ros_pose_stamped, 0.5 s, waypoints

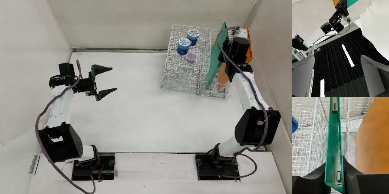R 486 -352 279, 93 -16 -34, -19 -98 -6, 14. L 295 194 314, 33 -91 -25, 91 23 35, 88. Camera -170 42 953, 51 0 -86, -1 -100 -1
right_pose: {position: {x: 0.4858, y: -0.3519, z: 0.2788}, orientation: {x: 0.812, y: -0.095, z: 0.575, w: 0.032}}
right_gripper: {position: 0.0145}
left_pose: {position: {x: 0.2951, y: 0.1944, z: 0.3137}, orientation: {x: 0.566, y: 0.551, z: -0.254, w: 0.558}}
left_gripper: {position: 0.0877}

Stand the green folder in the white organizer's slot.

right_pose: {position: {x: 0.4826, y: -0.3544, z: 0.2647}, orientation: {x: 0.818, y: -0.098, z: 0.566, w: 0.035}}
right_gripper: {position: 0.0311}
left_pose: {position: {x: 0.2950, y: 0.1944, z: 0.3137}, orientation: {x: 0.566, y: 0.551, z: -0.255, w: 0.558}}
